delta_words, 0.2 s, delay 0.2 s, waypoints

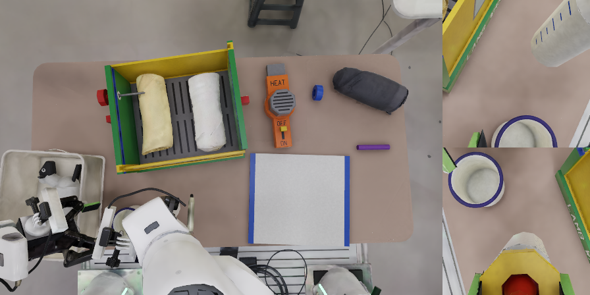R -140 578 -126, -34 94 7, 21 0 98, 57. L -274 618 -135, 63 77 9, 55 -36 -76, 80. Camera 845, -1 100 6, 100 1 0

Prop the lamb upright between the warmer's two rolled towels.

R left 50 near 20 tipaway 0 close 40 L left 40 tipnear 4 ccw 6 tipleft 4 open 1
